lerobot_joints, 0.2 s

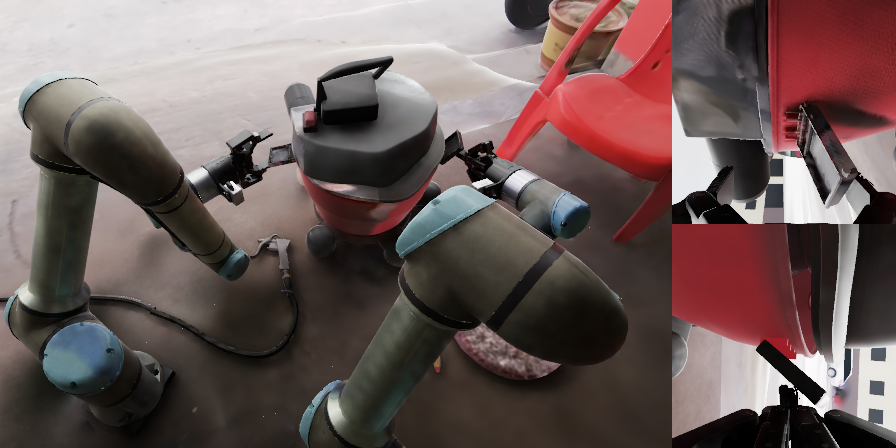R joints 65 -63 110 -180 -26 46, 712 -224 254, 65 69 -31, 22 23 95, 0. L joints 74 -54 133 -260 -102 -90, 579 213 243, 88 -48 0, 0 0 -100, 87. Camera -73 -208 975, 55 21 -81, 36 -93 0
{"right_j1.pos": 64.7, "right_j2.pos": -63.5, "right_j3.pos": 110.1, "right_j4.pos": -179.6, "right_j5.pos": -25.8, "right_j6.pos": 46.2, "right_grip.pos": 0, "left_j1.pos": 73.9, "left_j2.pos": -54.3, "left_j3.pos": 133.5, "left_j4.pos": -259.9, "left_j5.pos": -102.2, "left_j6.pos": -89.8, "left_grip.pos": 100}

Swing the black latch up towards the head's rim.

{"right_j1.pos": 64.7, "right_j2.pos": -63.5, "right_j3.pos": 110.1, "right_j4.pos": -179.6, "right_j5.pos": -25.8, "right_j6.pos": 46.2, "right_grip.pos": 0, "left_j1.pos": 73.9, "left_j2.pos": -56.7, "left_j3.pos": 133.7, "left_j4.pos": -258.0, "left_j5.pos": -102.2, "left_j6.pos": -89.8, "left_grip.pos": 100}
